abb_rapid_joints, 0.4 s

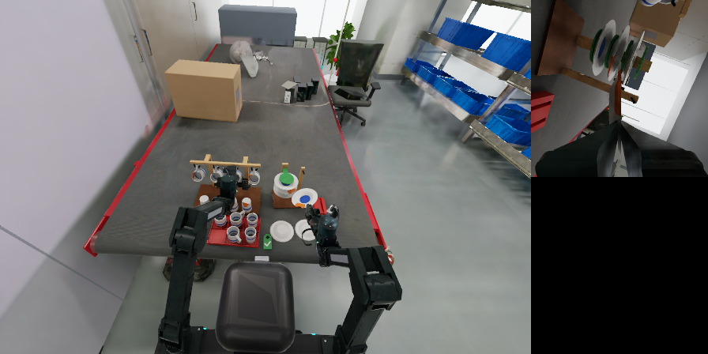R joints 8 102 40 55 -4 70, 477 -169 192, 96 21 -17, 9 36 93, 4. L joints -13 133 92 24 -11 -2, 647 178 160, 94 2 -33, -2 100 0, 72. Camera -72 11 930, 69 1 -72, 6 -100 3
T_ROB_R: MoveAbsJ [7.7,101.9,40.1,54.8,-3.6,69.7], vmax, fine, tool0;
T_ROB_R: g_MoveTo 3.5;
T_ROB_L: MoveAbsJ [-12.7,133.1,91.7,23.8,-10.6,-1.7], vmax, fine, tool0;
T_ROB_L: g_MoveTo 72.2;

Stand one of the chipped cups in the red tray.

T_ROB_R: MoveAbsJ [0.8,102.3,49.1,37.9,-11.9,49.0], vmax, fine, tool0;
T_ROB_R: g_MoveTo 0.0;
T_ROB_L: MoveAbsJ [-12.7,133.2,91.7,23.8,-10.5,-1.7], vmax, fine, tool0;
T_ROB_L: g_MoveTo 40.3;
